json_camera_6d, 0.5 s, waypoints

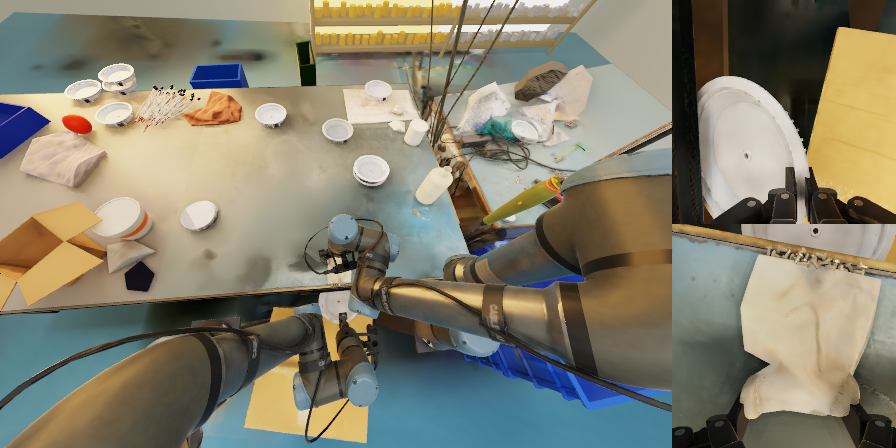R 3 130 766, -5 41 91, -96 22 -15, 75. L 23 378 732, -10 4 99, 11 99 -2, 9. Camera 757, 5 -40 -91
{"right": {"position": [0.003, 0.130, 0.766], "rotation": [0.264, 0.886, -0.380, -0.963, 0.221, -0.154], "gripper": 0.075}, "left": {"position": [0.023, 0.378, 0.732], "rotation": [0.988, -0.109, 0.106, 0.112, 0.993, -0.024], "gripper": 0.009}}

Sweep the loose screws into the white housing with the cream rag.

{"right": {"position": [0.003, 0.158, 0.753], "rotation": [0.250, 0.890, -0.382, -0.967, 0.210, -0.144], "gripper": 0.076}, "left": {"position": [0.024, 0.378, 0.732], "rotation": [0.988, -0.110, 0.108, 0.113, 0.993, -0.023], "gripper": 0.000}}
